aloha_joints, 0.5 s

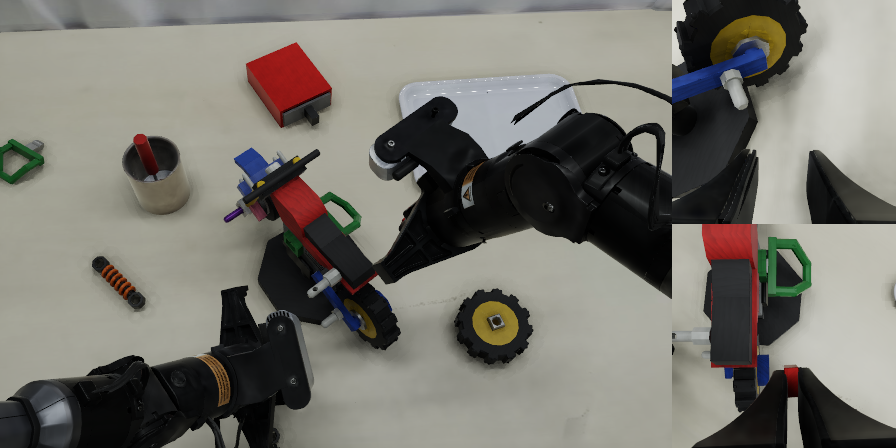R joints 39 82 -66 3 54 -4, 271 -86 208, 30 27 -91, 65 -76 -1, 6. L joints -52 90 -24 0 -13 31, 190 36 70, 40 -53 -75, -91 -18 -36, 29. Camera -6 20 737, 47 -5 -88, -4 -100 4
[-0.913, 1.570, -0.418, -0.001, -0.227, 0.534, 0.29, 0.679, 1.439, -1.145, 0.053, 0.941, -0.069, 0.06]

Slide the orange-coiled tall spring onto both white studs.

[-0.838, 1.546, -0.503, 0.236, 0.098, 0.680, 0.35, 0.679, 1.439, -1.145, 0.053, 0.941, -0.069, 0.00]
